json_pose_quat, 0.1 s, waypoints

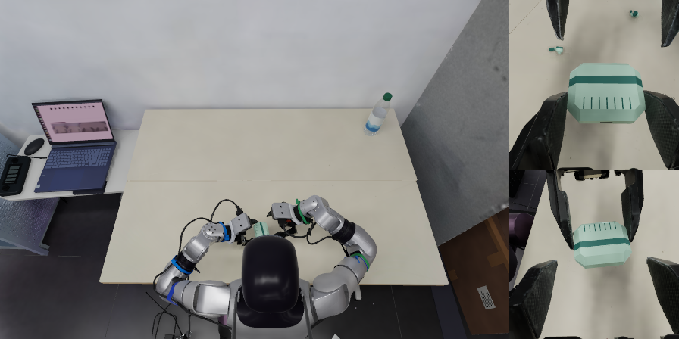R 232 -13 154, -11 73 -67, 99 14 -1, 66. L 227 29 122, 21 -87 -45, -97 -24 1, 54. Camera -98 26 1049, 52 1 -85, 0 -100 -2
{"right": {"position": [0.232, -0.013, 0.154], "rotation": [0.307, -0.600, -0.691, -0.261], "gripper": 0.066}, "left": {"position": [0.227, 0.029, 0.122], "rotation": [0.325, 0.674, -0.522, 0.410], "gripper": 0.054}}

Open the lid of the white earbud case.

{"right": {"rotation": [0.307, -0.602, -0.688, -0.266], "gripper": 0.065}, "left": {"position": [0.227, 0.037, 0.136], "rotation": [0.344, 0.646, -0.544, 0.411], "gripper": 0.038}}
